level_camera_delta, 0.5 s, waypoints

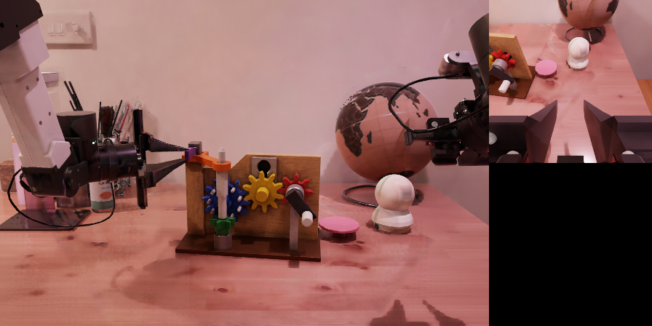R 276 136 579, 1 57 82, 100 0 -1, 31. L -110 170 768, 89 0 46, 0 100 0, 17. Camera 350, 0 23 97, 100 0 0

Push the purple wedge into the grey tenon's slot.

R500500500500500500501 L502500511501500500483
